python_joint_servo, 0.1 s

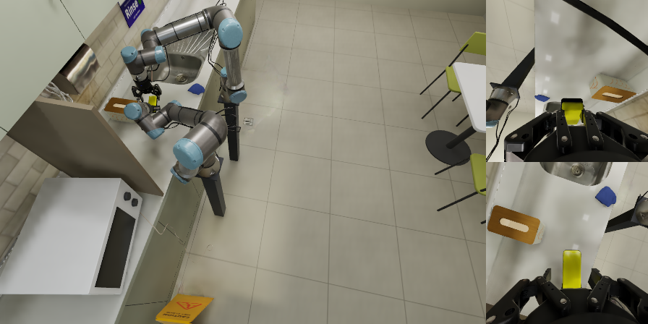R joints 122 -86 95 -99 -90 -77, 371 79 267, 0 0 -100, -94 -33 0, 88. L joints 63 -114 140 -153 -119 34, 354 123 253, 23 -67 -71, 95 33 0, 33. Camera -353 928 1293, 10 -47 -87, -98 -21 0
right.servo_j([2.122, -1.505, 1.654, -1.726, -1.570, -1.352])
right.gripper.move(0.088)
left.servo_j([1.092, -1.984, 2.447, -2.662, -2.080, 0.594])
left.gripper.move(0.033)

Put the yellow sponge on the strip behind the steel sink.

right.servo_j([2.123, -1.502, 1.669, -1.740, -1.569, -1.349])
left.gripper.move(0.000)
